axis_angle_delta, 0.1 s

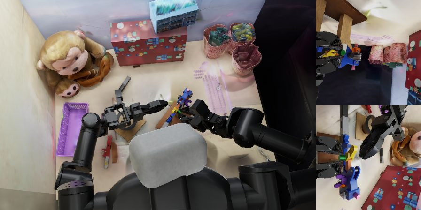R 380 -107 152, 53 52 -67, 73 -69 5, 14. L 431 -42 147, 25 -96 -15, 11 -13 99, 13. Camera 6 15 1266, 35 -2 -93, -10 -99 -2

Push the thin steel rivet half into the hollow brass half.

right position: 0.0 0.0 0.0; rotation: -0.31 0.74 -0.59 0.1; gripper: 0.0
left position: -0.4 -0.5 0.0; rotation: -0.76 0.59 0.27 0.1; gripper: 0.0
